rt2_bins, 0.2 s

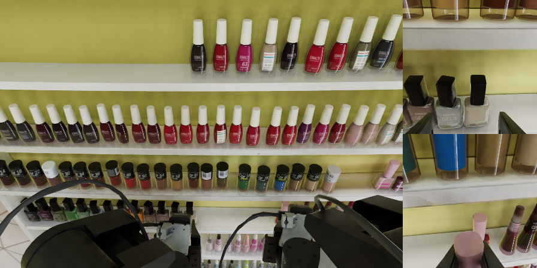R 419 -188 -35, 97 -12 -22, -12 -99 3, 17. L 422 45 -61, 99 -3 -16, -3 -100 1, 51. Camera 66 -16 503, 77 3 -63, 2 -100 -1

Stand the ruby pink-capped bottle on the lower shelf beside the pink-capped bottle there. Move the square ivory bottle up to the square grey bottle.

0 128 140 121 127 127 124 229 124 142 127 129 135 127 16
